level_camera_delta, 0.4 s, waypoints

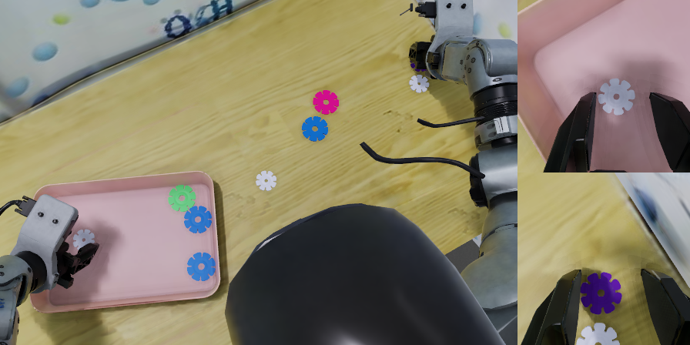R 274 695 401, 4 83 56, 100 0 -8, 41. L -255 687 95, 23 86 45, 90 -2 -43, 41. Camera 713, 0 96 28, 100 0 0

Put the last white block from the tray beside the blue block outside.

R500497500500500500501 L496501498499499501501
